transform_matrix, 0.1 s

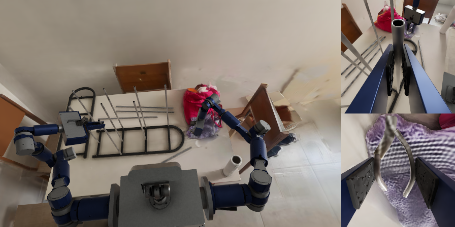R 478 -239 43, 1 8 -100, 95 -32 -1, 47. L 368 272 412, 34 -75 -57, -91 -41 0, 9. Camera -122 -44 1228, 54 -2 -84, -8 -100 -3
right matrix: 0.320 0.947 0.015 0.478 0.944 -0.320 0.081 -0.239 0.082 -0.012 -0.997 0.043; gripper: 0.047
left matrix: 0.231 -0.911 0.341 0.368 -0.519 -0.412 -0.749 0.272 0.823 -0.004 -0.568 0.412; gripper: 0.009

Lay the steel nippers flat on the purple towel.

right matrix: 0.313 0.950 0.013 0.479 0.946 -0.313 0.086 -0.239 0.086 -0.015 -0.996 0.033; gripper: 0.030
left matrix: 0.230 -0.911 0.342 0.368 -0.520 -0.412 -0.748 0.272 0.823 -0.006 -0.568 0.412; gripper: 0.000
